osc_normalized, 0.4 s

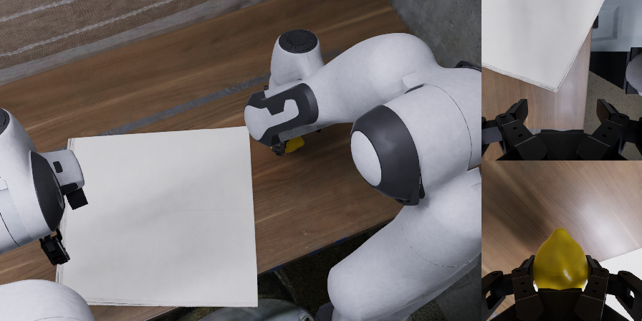R 414 -268 112, 0 1 -100, -72 69 1, 56. L 319 241 287, -6 0 -100, -100 1 6, 85. Camera -180 127 1252, 45 -22 -87, -44 -90 0

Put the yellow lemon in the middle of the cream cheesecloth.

[0.011, 0.285, -0.003, 0.000, 0.000, 0.000, 0.60, 0.000, 0.000, 0.000, 0.000, 0.000, 0.000, -1.00]
